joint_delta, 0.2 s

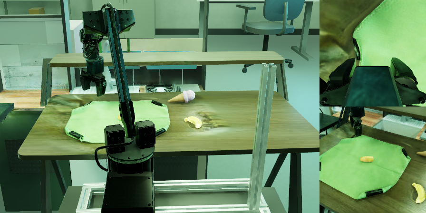R joints 17 35 -16 1 66 56, 413 130 70, 10 3 -100, -64 -77 -8, 56. Camera -663 -38 445, 93 -3 -38, -3 -100 0

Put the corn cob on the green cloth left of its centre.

R442408657500461533500
